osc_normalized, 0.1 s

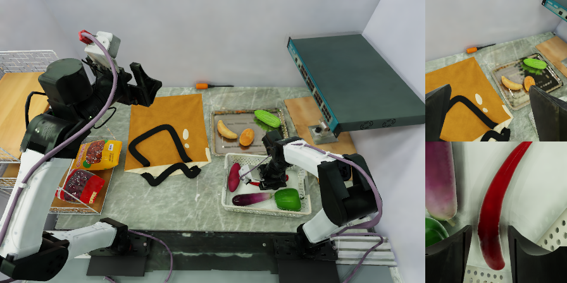R 229 -225 20, -6 19 -98, 97 24 -1, 40. L 311 171 465, 90 -41 -13, -40 -91 12, 88. Camera -150 -24 888, 55 3 -84, 2 -100 -2

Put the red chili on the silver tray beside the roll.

[0.000, 0.000, 0.000, 0.000, 0.000, 0.000, 0.12, 0.000, 0.000, 0.000, 0.000, 0.000, 0.000, -1.00]
